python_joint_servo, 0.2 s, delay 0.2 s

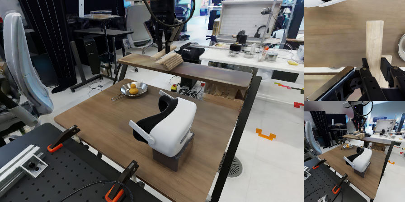R joints -2 23 2 -101 -2 125 -2, 658 -11 251, 2 -2 -100, -5 100 -2, 24. Camera 196 -318 404, 65 52 -55, 60 -80 -4
arm.servo_j([-0.036, 0.399, 0.027, -1.757, -0.031, 2.182, -0.040])
arm.gripper.move(0.024)

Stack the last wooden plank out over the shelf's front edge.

arm.servo_j([-0.038, 0.449, 0.032, -1.684, -0.018, 2.139, -0.046])
arm.gripper.move(0.000)
